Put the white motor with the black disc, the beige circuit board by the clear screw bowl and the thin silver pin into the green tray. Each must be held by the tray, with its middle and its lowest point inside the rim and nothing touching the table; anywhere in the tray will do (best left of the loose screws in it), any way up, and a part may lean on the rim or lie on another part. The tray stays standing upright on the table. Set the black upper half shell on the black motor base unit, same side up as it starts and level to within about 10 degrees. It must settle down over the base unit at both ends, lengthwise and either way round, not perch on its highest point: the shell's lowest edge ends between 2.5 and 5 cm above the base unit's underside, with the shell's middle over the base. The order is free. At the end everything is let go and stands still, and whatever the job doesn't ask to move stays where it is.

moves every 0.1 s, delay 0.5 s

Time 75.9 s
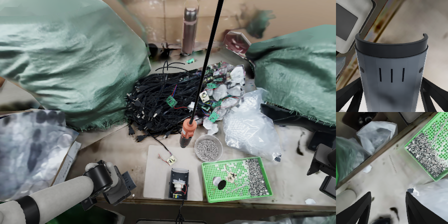C563 R603641268498596472424517563042e589567209 L449684266500600500440500580070e422568227

L531489505500489499490
L532490507501489499490
L533491507500486499490
L530492508501489499490
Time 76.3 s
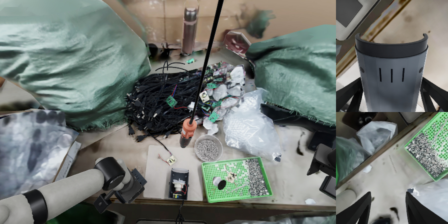C563 R603641268498596472424517563042e589567209 L460679267499600500427499568069e425567228

L535493508501489499490
L535495507500486500490
L533495508501489499490
L535497506500489498490
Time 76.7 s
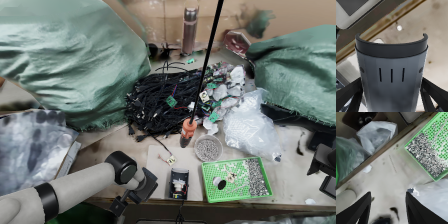C563 R603641268498596472424517563042e589567209 L471676268498600499415499553069e429567231

L532499505500488499490
L533499506500489499490
L522499501499494498490
L517500503500495499490
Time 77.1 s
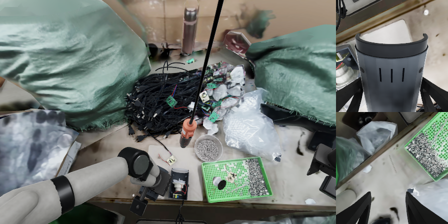C563 R603641268498596472424517563042e589567209 L484674270499600500408499539069e434568234

L516500503500493499490
L518499503500494499490e503508504
L518499501499496498490
L513500501499496498490
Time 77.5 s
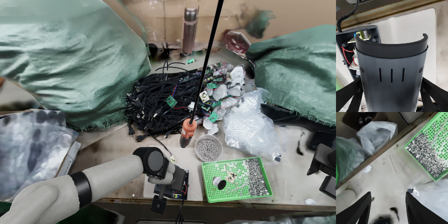C563 R603641268498596472424517563042e589567209 L495674271499600500404499527069e439570236

L511500500499496499490
L510499502500496499490
L511498502500497499490
L510499501
